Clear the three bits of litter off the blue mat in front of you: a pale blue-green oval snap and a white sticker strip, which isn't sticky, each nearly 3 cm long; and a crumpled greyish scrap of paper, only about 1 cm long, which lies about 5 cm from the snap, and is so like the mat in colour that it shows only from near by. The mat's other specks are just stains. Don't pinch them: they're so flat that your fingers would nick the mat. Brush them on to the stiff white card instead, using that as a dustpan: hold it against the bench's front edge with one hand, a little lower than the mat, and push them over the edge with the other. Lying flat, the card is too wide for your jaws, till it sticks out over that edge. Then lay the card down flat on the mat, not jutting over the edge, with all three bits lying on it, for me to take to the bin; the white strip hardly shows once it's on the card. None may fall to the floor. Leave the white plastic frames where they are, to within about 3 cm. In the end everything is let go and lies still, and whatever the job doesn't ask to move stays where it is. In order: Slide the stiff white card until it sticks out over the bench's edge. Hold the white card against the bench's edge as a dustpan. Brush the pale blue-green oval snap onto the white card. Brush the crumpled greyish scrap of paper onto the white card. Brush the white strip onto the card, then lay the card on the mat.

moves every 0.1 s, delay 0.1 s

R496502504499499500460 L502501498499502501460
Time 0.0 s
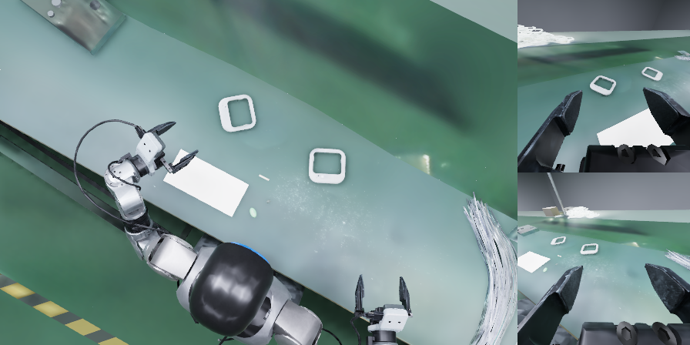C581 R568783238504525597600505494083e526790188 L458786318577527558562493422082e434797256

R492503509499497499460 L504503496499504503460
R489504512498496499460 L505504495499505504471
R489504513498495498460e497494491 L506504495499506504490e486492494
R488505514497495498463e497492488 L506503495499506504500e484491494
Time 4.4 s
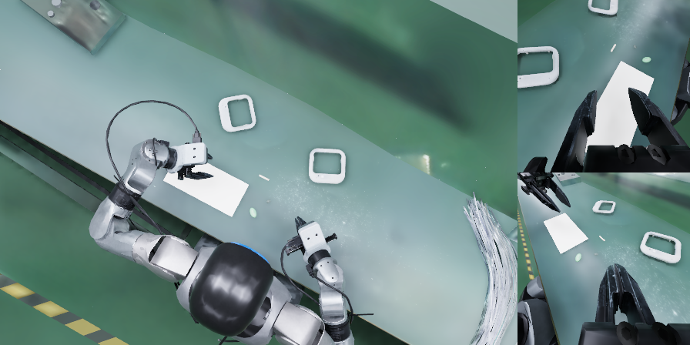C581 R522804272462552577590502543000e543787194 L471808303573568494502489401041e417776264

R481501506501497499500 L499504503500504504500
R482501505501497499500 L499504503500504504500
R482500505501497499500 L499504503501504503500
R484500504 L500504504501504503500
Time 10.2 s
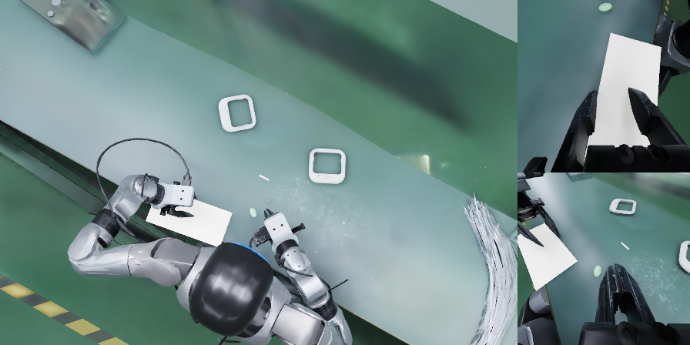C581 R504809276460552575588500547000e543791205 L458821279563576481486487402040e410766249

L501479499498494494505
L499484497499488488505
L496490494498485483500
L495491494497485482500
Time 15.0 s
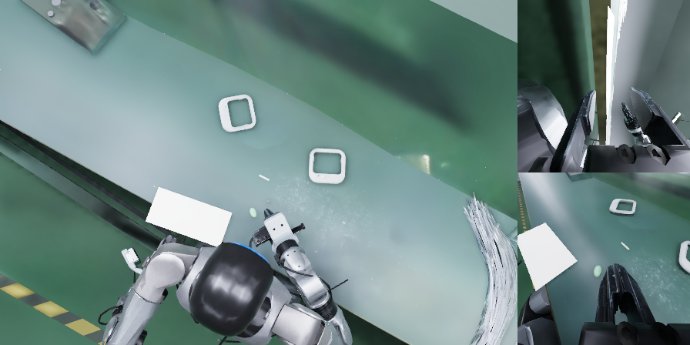C581 R504809276460552575588500547000e543791205 L446820260546517587508402516045e429766208

L501501498
hold
hold
hold
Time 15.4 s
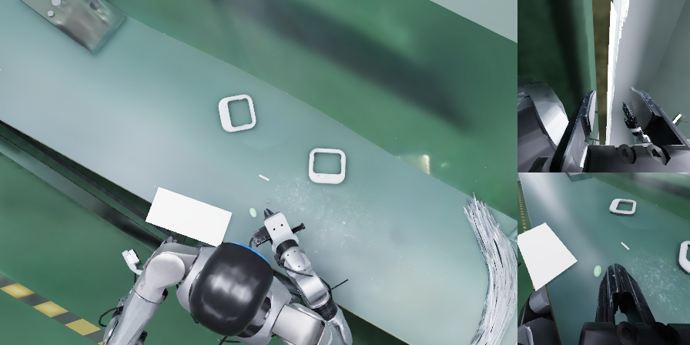C581 R504809276460552575588500547000e543791205 L447820259546518587507402517045e430766208

hold
Re513493504
Re525485509
Re532479514
R497500500e529477516
Re529474519
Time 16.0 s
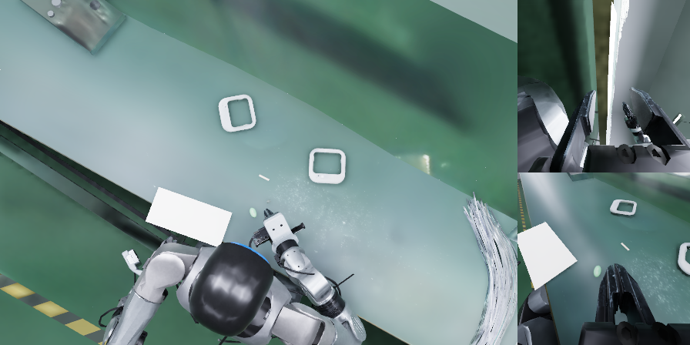C581 R504808276459552575588499548000e550787208 L447820259546518587507402517045e430766208

R503502500e528470522
R506503500499503500500e527468525
R507503500498503499500e523466527
R508504500498504499500e520465530
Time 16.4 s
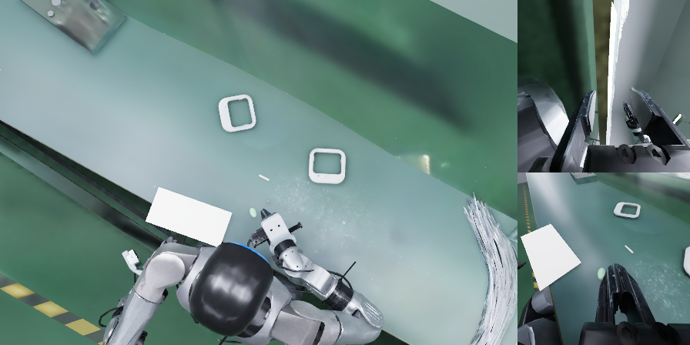C581 R502808276457551575586500550000e558779215 L447820259546518587507402517045e430766208

R508504500498504499500e516465532
R510504500498504499500e512465534
R510504501498504498500e507465535
R511503501499503498500e503466537
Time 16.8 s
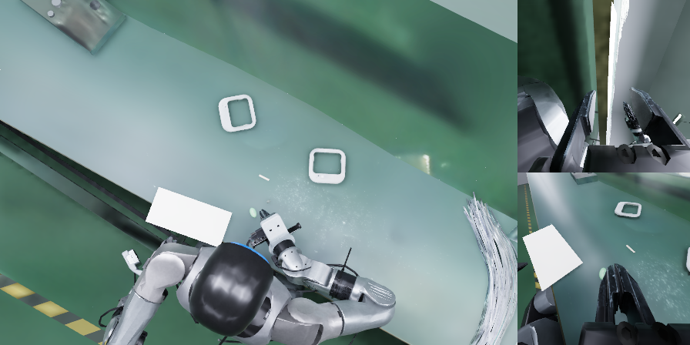C581 R502808276457551574587501550000e562770225 L447820259546518587508402517045e430766208

R510503501499503498500e500473530
R510502502500503498500
R508500503501502498500
R506497505502501497500
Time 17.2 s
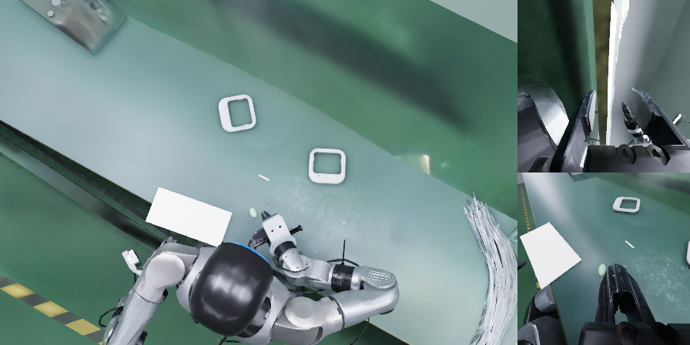C581 R503809275458553574588503548000e563764232 L447820259546518587508402517045e430766208

R504497504
R502498503
R500498502
hold
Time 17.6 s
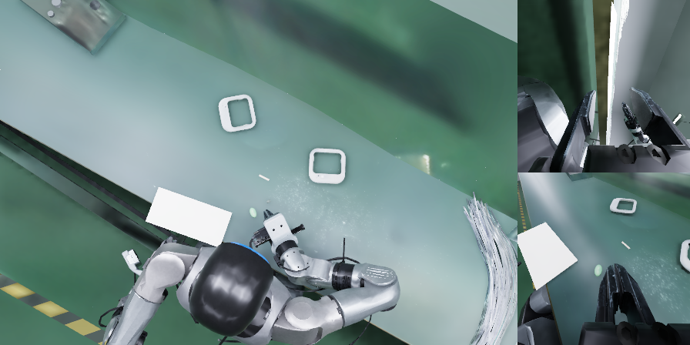C581 R504809276460553575588500547000e563762234 L447820259546518587508402517045e430766208

hold
hold
hold
L504499505500498500500
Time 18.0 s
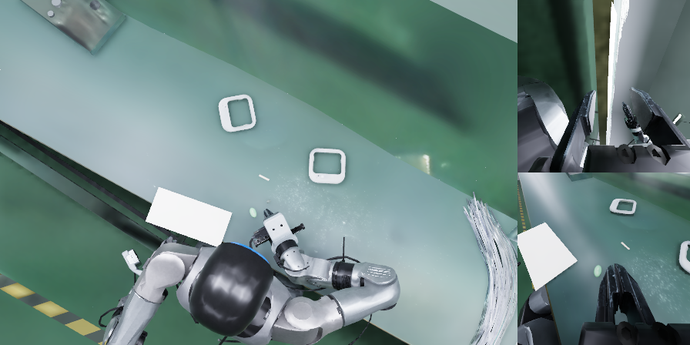C581 R504809276460552575588500547000e563762234 L447820259546518587508402517045e430766208

L507499509500495500500
L508498511500495499500
L508498512500495499500
L509498513500494500500
